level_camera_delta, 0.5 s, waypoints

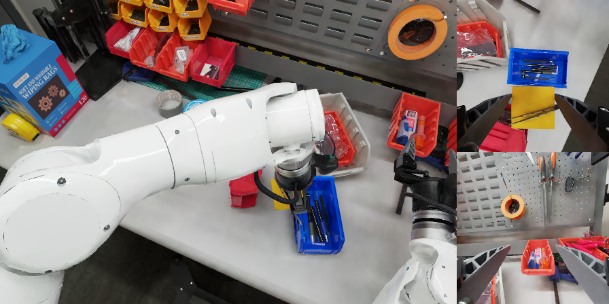R 445 554 333, 30 -3 95, 95 9 -30, 83. L 155 629 268, 25 97 1, 4 0 -100, 75. Camera 772, 0 86 51, 100 0 0

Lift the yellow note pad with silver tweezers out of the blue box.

L300517551500492501485
